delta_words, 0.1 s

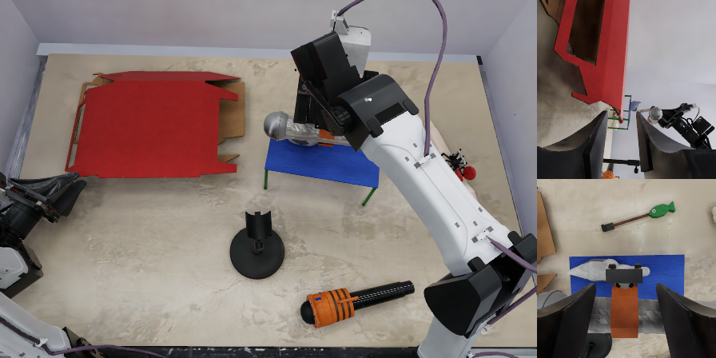R 130 622 415, 15 71 69, 98 -5 -17, 71. L -373 776 343, 43 6 90, -1 -100 7, 30. Camera 862, 3 91 41, 100 -3 0

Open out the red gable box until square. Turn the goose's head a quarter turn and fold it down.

R left 1 down 17 away 15 ccw 1 tipleft 1 close 1 L right 4 down 6 near 7 cw 1 open 1
